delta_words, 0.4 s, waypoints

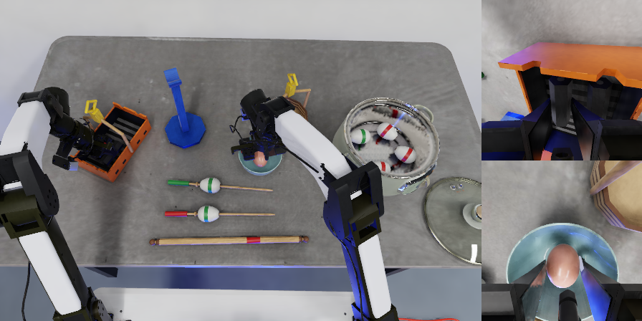R 68 813 427, -6 99 10, 97 3 24, 42. L -343 814 437, 41 91 7, -83 34 43, 26. Camera 852, 2 89 45, 100 -2 0

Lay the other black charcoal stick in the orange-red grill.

R right 1 down 1 tipaway 0 open 13 L right 0 tipaway 0 open 15
